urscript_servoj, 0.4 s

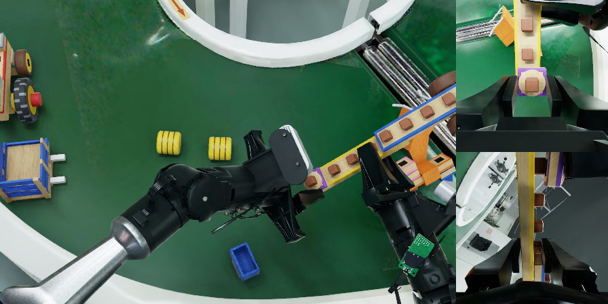R joints 19 91 -43 -16 -45 64, 422 -104 239, 86 50 5, -36 54 76, 27. L joints -34 99 -82 -35 34 48, 371 -30 201, 45 -66 -60, -85 -52 -6, 31. Camera 10 22 1019, 42 9 -90, 20 -98 0
servoj([0.3252, 1.5834, -0.7567, -0.2717, -0.7859, 1.1140]) # right
rq_move(159) # right
servoj([-0.5899, 1.7276, -1.4298, -0.6080, 0.5948, 0.8327]) # left
rq_move(144) # left

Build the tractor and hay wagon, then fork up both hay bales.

servoj([0.3164, 1.5837, -0.7578, -0.2901, -0.7923, 1.1247]) # right
rq_move(255) # right
servoj([-0.5917, 1.7411, -1.4400, -0.5860, 0.5994, 0.8133]) # left
rq_move(255) # left
